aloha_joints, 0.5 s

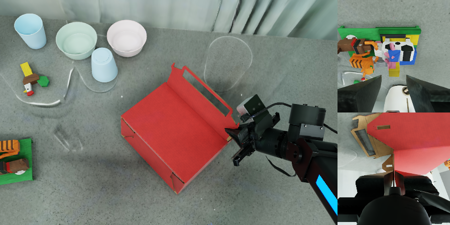R joints -9 104 63 -17 -41 -35, 425 -205 165, 47 59 -66, -67 73 17, 3. L joints 32 94 60 -30 11 19, 334 428 163, 43 7 -90, -17 99 -1, 41. Camera 168 6 853, 40 -9 -91, -2 -100 8
[0.564, 1.641, 1.042, -0.527, 0.195, 0.340, 0.49, -0.153, 1.820, 1.104, -0.297, -0.717, -0.615, 0.03]

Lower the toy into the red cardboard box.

[0.567, 1.647, 1.038, -0.518, 0.200, 0.343, 0.50, -0.016, 1.744, 1.100, -0.227, -0.566, -0.668, 0.00]
